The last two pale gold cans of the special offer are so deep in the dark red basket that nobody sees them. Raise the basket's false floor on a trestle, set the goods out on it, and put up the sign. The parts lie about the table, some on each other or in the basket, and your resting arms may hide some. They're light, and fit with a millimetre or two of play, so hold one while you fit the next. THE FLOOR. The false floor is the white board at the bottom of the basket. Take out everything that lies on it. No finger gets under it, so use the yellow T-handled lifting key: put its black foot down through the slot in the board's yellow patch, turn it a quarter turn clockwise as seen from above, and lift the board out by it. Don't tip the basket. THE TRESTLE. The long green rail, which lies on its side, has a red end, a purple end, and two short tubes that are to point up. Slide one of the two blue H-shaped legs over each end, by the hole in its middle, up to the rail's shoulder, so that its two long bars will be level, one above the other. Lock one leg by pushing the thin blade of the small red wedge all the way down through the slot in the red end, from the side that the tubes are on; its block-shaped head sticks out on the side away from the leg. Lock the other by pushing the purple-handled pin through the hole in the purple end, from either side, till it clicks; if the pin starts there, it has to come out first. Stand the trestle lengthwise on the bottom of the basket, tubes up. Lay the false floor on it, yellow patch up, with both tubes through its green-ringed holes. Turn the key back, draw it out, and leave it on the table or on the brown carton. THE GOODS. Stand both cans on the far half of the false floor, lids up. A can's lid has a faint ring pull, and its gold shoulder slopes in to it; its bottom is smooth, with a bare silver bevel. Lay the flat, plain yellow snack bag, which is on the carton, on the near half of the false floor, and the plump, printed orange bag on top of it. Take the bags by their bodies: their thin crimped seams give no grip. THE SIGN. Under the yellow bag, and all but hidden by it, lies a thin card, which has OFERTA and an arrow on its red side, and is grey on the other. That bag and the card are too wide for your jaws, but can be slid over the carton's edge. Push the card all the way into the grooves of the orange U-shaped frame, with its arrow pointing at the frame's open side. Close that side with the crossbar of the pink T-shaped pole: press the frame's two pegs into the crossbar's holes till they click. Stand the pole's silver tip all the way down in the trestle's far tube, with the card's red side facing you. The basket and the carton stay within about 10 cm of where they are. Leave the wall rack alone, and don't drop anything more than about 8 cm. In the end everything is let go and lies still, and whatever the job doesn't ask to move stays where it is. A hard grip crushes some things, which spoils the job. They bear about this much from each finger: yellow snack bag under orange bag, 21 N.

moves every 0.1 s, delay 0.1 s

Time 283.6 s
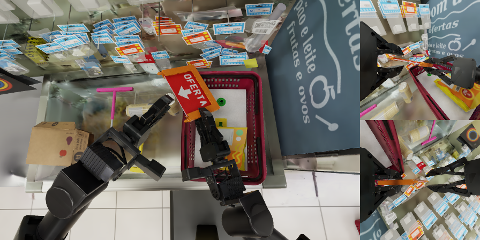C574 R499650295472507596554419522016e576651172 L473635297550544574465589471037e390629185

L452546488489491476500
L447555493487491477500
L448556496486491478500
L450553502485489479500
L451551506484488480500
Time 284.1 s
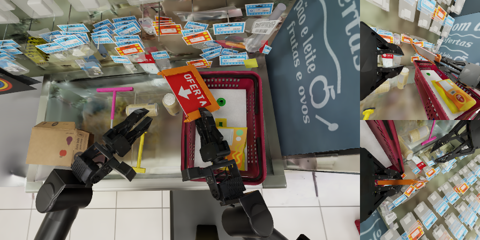C574 R499650295472507596554419522016e576651172 L450655294556535575510587452037e388627165

L452548511485485480500
L452546514484482481500
L456543515484480481500
L457540517485478482500
L458538519486476483500
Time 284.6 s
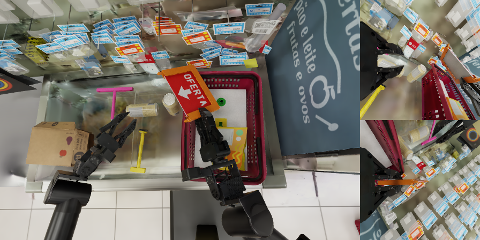C574 R499650295472507596554419522016e576651172 L425679299545537581555560442037e394633165

L458535520487475484500
L457533522488474484500
L456532523488474484500
L455531524489474485500
L454530526491474485500
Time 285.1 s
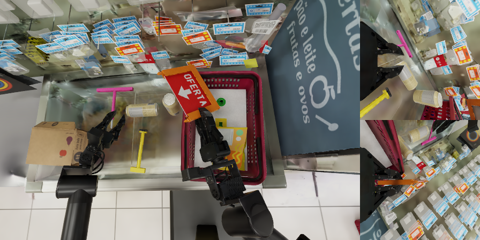C574 R499650295472507596554419522016e576651172 L402699308518548586590526466037e404642172

L459528524492477486500
L463525523492479486500
L476513517494485490500
L488504512497491493500
L496500506499496496500
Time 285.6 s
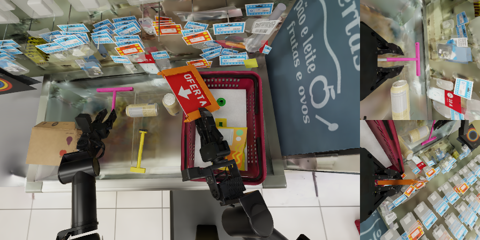C574 R499650295472507596554419522016e576651172 L383711316500558581600502498037e411645187

L498501501
hold
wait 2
L501508509
L501515518500501500500
L504514521
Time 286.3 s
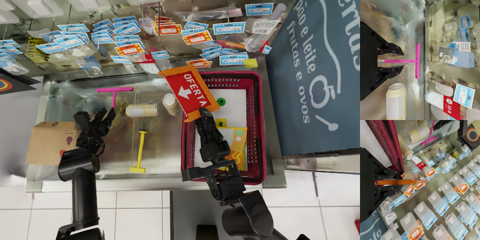C574 R499650295472507596554419522016e576651172 L382714319500559581600500500037e411644192

L503509519
L503506514
L502504510
L502504509
L502505509
